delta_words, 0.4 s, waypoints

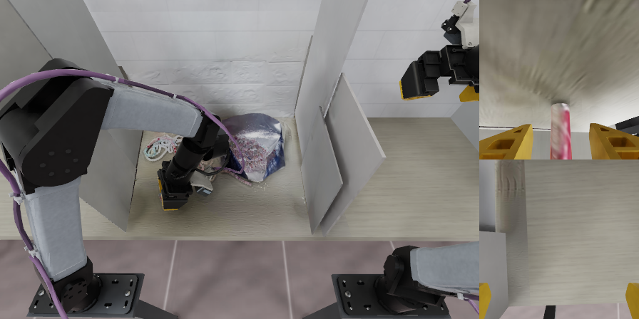R 353 257 353, 2 90 43, 100 0 -4, 93. L -190 521 292, -50 85 -20, 36 0 -93, 36. Camera 549, -1 78 62, 100 1 0

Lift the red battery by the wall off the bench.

R right 0 L right 12 up 55 away 17 tipaway 12 ccw 1 tipright 9 open 1
